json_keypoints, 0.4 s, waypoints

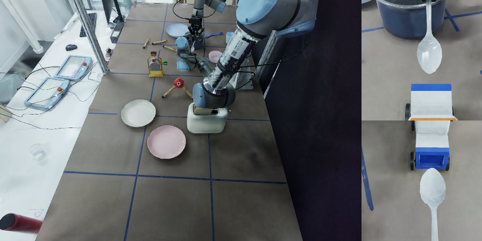R 300 -288 144, 5 17 -98, 97 -26 1, 10. L 348 -106 95, -16 -60 -78, -97 26 0, 48. Camera 371 1121 1008, 1 -57 -82, -100 -4 1
{"right": {"points": [293.8, -308.4, 262.0, 285.4, -284.6, 143.8, 314.1, -292.2, 143.9]}, "left": {"points": [367.3, -34.0, 189.2, 314.8, -97.3, 95.4, 380.8, -115.1, 95.4]}}

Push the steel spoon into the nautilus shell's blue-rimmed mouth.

{"right": {"points": [304.4, -256.7, 242.5, 302.3, -236.8, 123.8, 322.0, -242.0, 124.3]}, "left": {"points": [367.3, -33.9, 189.3, 334.2, -102.6, 95.6, 361.1, -109.8, 95.6]}}
